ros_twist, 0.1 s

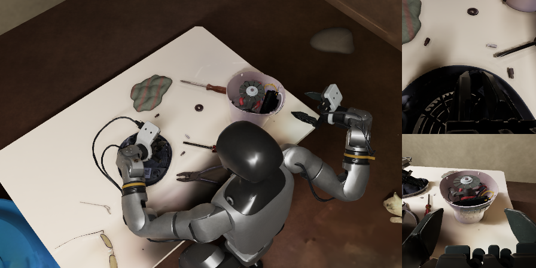R 98 -314 180, 93 24 -29, 24 -97 -4, 82. L 342 28 41, 18 -80 -57, -97 -23 1, 15. Camera -257 392 1210, 39 -35 -85, -66 -75 0

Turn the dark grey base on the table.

right_twist: {linear: {x: 0.000, y: 0.000, z: 0.000}, angular: {x: 0.00, y: 0.00, z: 0.00}}
right_gripper: {position: 0.082}
left_twist: {linear: {x: 0.035, y: 0.002, z: 0.041}, angular: {x: 0.02, y: 0.00, z: 0.48}}
left_gripper: {position: 0.000}
